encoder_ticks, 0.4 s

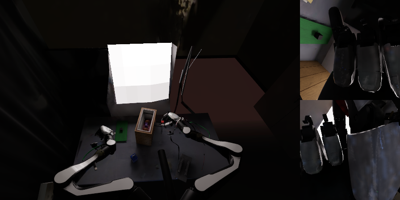R joints -20 -57 56 -104 -24 89, 491 -38 211, 6 87 -50, -100 7 -1, 20, tips 18 92 73, 18 47 77, 19 75 9, 38 72 0, 53 70 -9. L joints 24 -25 33 75 53 9, 335 424 200, -6 29 -95, 98 21 0, 55, tips 27 -115 71, 28 -34 75, 21 -77 4, 37 -74 -6, 52 -73 -17. Camera -126 69 1165, 67 -1 -74, 0 -100 1
1824,1402,2690,865,1777,3057,20,18,92,73,18,47,77,19,75,9,38,72,0,53,70,-9,2323,1768,2419,2903,2648,2152,55,27,-115,71,28,-34,75,21,-77,4,37,-74,-6,52,-73,-17

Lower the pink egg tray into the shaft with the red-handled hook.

1831,1404,2690,860,1771,3055,0,18,93,73,18,46,77,19,75,9,38,72,0,53,70,-9,2323,1768,2419,2903,2648,2152,60,27,-114,71,28,-34,75,21,-77,4,37,-74,-6,52,-73,-17
